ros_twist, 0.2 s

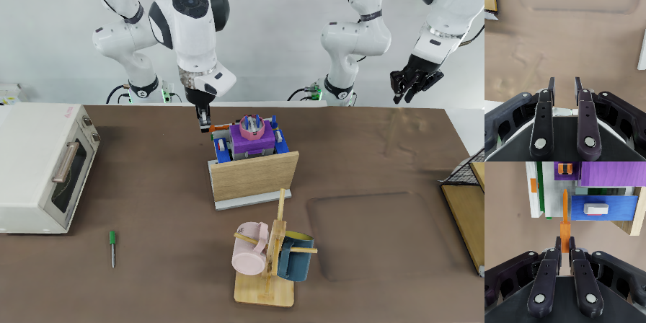R 459 -118 250, 1 -1 -100, 98 19 1, 11. L 410 430 316, 0 0 -100, 11 -99 0, 28. Camera 1031 -35 884, -58 3 -81, 1 100 2

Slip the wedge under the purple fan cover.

right_twist: {linear: {x: -0.001, y: 0.000, z: 0.002}, angular: {x: 0.00, y: 0.00, z: 0.00}}
right_gripper: {position: 0.000}
left_twist: {linear: {x: 0.000, y: 0.000, z: 0.000}, angular: {x: 0.00, y: 0.00, z: 0.00}}
left_gripper: {position: 0.028}
